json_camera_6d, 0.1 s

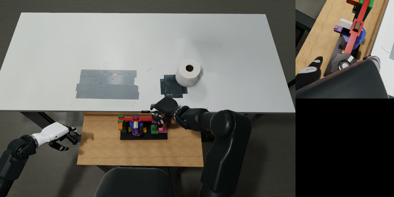R 35 82 1049, -51 49 70, -36 -87 34, 70, tips -15 66 196, -7 148 189, -19 101 133, -40 110 125, -61 122 120. L -335 191 987, 69 61 40, 49 -79 37, 62, tips 62 76 159, 54 169 157, 50 112 118, 72 114 107, 94 120 97. Camera 1145, 0 -44 -90
{"right": {"position": [0.035, 0.082, 1.049], "rotation": [-0.780, 0.082, -0.621, -0.364, -0.866, 0.343], "gripper": 0.070, "thumb": [-0.015, 0.066, 0.196], "index": [-0.007, 0.148, 0.189], "middle": [-0.019, 0.101, 0.133], "ring": [-0.040, 0.110, 0.125], "little": [-0.061, 0.122, 0.120]}, "left": {"position": [-0.335, 0.191, 0.987], "rotation": [-0.542, 0.059, 0.838, 0.487, -0.791, 0.371], "gripper": 0.062, "thumb": [0.062, 0.076, 0.159], "index": [0.054, 0.169, 0.157], "middle": [0.050, 0.112, 0.118], "ring": [0.072, 0.114, 0.107], "little": [0.094, 0.120, 0.097]}}

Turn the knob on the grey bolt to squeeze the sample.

{"right": {"position": [0.044, 0.082, 1.055], "rotation": [-0.777, 0.076, -0.625, -0.361, -0.867, 0.344], "gripper": 0.075, "thumb": [-0.015, 0.066, 0.196], "index": [-0.007, 0.148, 0.189], "middle": [-0.019, 0.101, 0.133], "ring": [-0.040, 0.110, 0.125], "little": [-0.061, 0.122, 0.120]}, "left": {"position": [-0.335, 0.191, 0.987], "rotation": [-0.542, 0.058, 0.838, 0.487, -0.791, 0.370], "gripper": 0.065, "thumb": [0.062, 0.076, 0.159], "index": [0.054, 0.169, 0.157], "middle": [0.050, 0.112, 0.118], "ring": [0.072, 0.114, 0.107], "little": [0.094, 0.120, 0.097]}}
